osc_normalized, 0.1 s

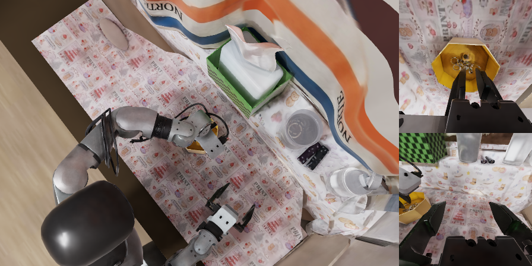R 304 -125 122, 94 21 -28, 21 -98 0, 82. L 319 90 48, -5 0 -100, -100 -5 5, 18. Camera 214 -62 1072, 11 15 -98, 80 -60 0

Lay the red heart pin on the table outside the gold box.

[0.000, 0.000, 0.000, 0.000, 0.000, 0.000, -1.00, 0.000, -0.012, -0.009, 0.000, 0.000, 0.000, 0.57]
